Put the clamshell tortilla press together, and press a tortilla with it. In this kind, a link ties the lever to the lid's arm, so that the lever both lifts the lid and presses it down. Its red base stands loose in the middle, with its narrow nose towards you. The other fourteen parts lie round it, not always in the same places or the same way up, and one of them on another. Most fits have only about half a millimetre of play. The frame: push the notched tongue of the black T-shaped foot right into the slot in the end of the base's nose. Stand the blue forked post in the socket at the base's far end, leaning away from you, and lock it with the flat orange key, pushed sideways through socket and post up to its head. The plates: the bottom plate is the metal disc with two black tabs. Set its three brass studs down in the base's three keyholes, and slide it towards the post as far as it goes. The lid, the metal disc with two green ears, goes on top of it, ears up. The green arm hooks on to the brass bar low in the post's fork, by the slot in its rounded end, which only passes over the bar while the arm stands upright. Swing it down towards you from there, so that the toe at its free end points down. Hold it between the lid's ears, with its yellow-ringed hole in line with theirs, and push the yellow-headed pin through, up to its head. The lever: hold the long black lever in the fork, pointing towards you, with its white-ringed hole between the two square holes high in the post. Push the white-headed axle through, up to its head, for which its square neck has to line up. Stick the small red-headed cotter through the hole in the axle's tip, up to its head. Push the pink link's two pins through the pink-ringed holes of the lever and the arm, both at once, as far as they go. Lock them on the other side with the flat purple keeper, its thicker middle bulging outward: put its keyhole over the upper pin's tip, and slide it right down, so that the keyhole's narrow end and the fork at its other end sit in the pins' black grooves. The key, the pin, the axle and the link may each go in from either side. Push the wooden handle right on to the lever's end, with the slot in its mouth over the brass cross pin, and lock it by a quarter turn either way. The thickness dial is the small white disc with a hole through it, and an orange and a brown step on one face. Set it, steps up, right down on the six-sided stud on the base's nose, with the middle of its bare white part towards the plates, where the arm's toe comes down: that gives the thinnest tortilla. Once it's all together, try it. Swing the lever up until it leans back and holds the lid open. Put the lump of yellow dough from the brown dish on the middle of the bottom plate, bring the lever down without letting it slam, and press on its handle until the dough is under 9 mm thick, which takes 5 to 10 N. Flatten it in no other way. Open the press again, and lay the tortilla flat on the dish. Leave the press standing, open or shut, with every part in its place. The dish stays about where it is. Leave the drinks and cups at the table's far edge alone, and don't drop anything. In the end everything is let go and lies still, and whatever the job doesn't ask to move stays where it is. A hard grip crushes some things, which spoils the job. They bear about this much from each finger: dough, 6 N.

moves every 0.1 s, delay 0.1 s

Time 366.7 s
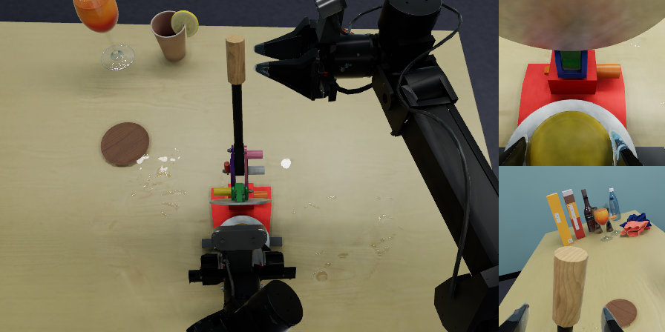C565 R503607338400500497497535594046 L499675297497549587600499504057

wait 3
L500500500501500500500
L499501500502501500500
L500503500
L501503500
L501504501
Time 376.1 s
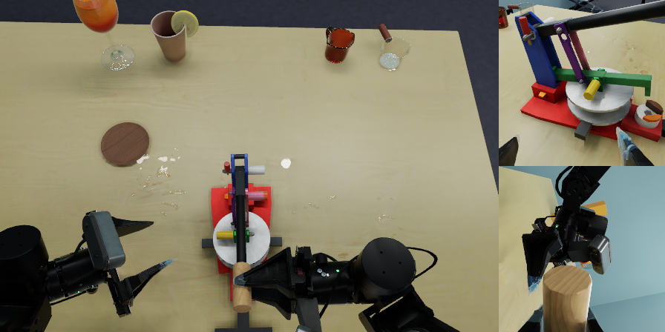C565 R497641270400500495498405530025 L468659290586527542544500410068

R498518496512500500490
R499518497512500500490
R499518497511500500490
R499519498510500500490
R499518497507499499490
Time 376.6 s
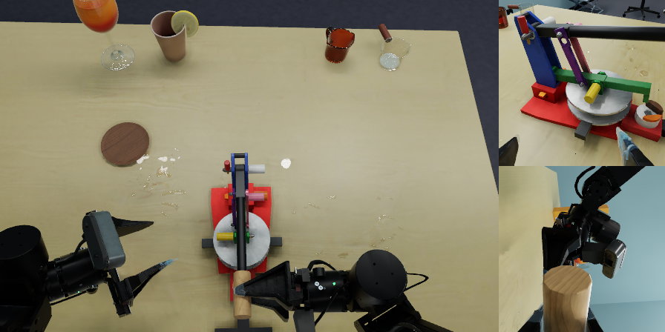C565 R497649269400500497499401513025 L468659290586527542544500410068

R500519495503498498490
R500520495500498497490
R500520494498498497490
R500518494496498497490
R500517494495498497490
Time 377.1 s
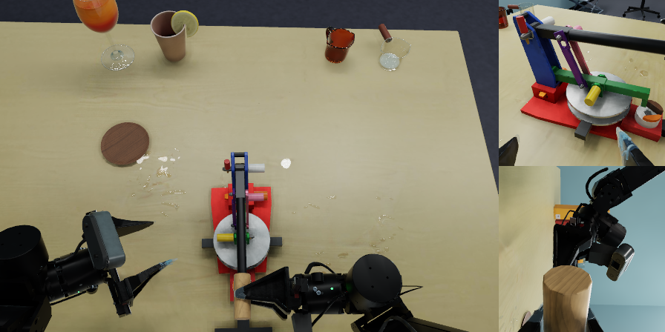C565 R497653269400501497499400504025 L468659290586527542544500410068

R500518494494498497490
R500520494494498496490
R500518494494498496490
R501520493493498496490
R501522493492498495490
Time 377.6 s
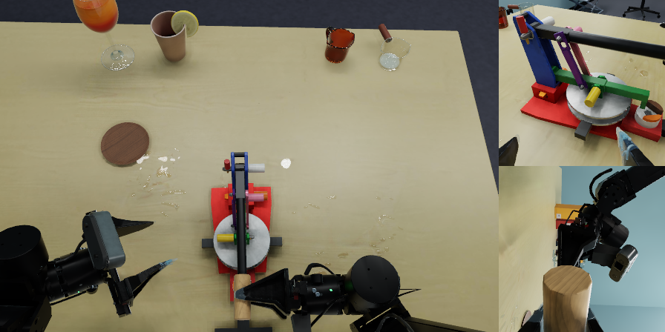C565 R497655269400501497499400502025 L468659290586527542544500410068

R501520493492498495490
R501519493491498496490
R501518493490498496490
R501517493490498496490
R501517493490498496490
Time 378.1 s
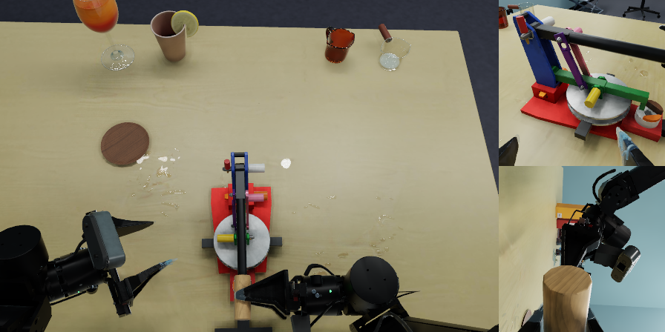C565 R497656269400501498499400500025 L468659290586527542544500410068

R501517493490498496490
R501517493490498496490
R501517493490498496490
R501517493490498496490
R500517493490498496490
R500517493490498496490
R501517493490498496490
R501519492489498495490
R501522492487498494490
R502523491487498494490
R502522491487497494490
R501521491488497495490
R501520491488497495490
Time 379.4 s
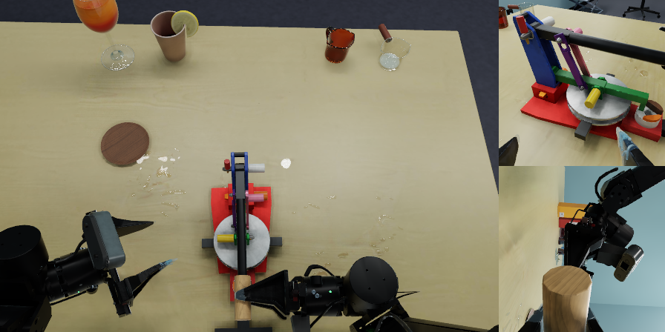C565 R497657269400502498498400501024 L468659290586527542544500410068

R501520491488497495490
R501520491488497495490
R501520491488497495490
R501520491488497495490
R501520491488497495490
R501520491488497495490
R501520491488497495490
R501520491488497495490
R501520491488497495490
R501520491488497495490
R501520491488497495490
R501515492490497496490
R500511493492497497490
R500501495494497499490
R499492496496497501490
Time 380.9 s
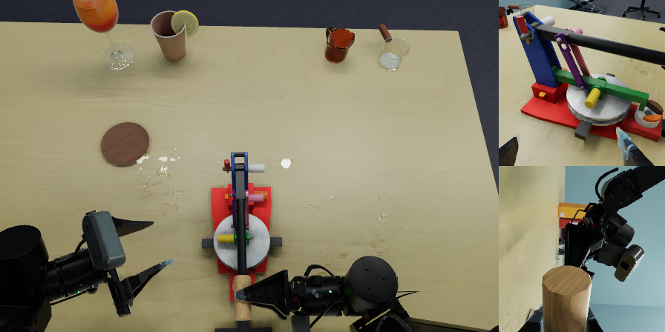C565 R497657269400502498498400501024 L468659290586527542544500410068

R499481498491497501490
R499472500487498502490
R499467503482499501490
R500467506478499500490
R500466509476499499490
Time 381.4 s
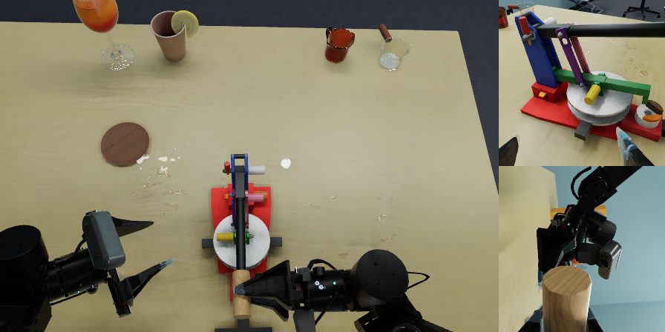C565 R497645269400500496500402517024 L468659290586527542544500410068

R500467511475498499490
R499468513475498499490
R500469515476499500490
R500470518476499500490
R500471520476499499490
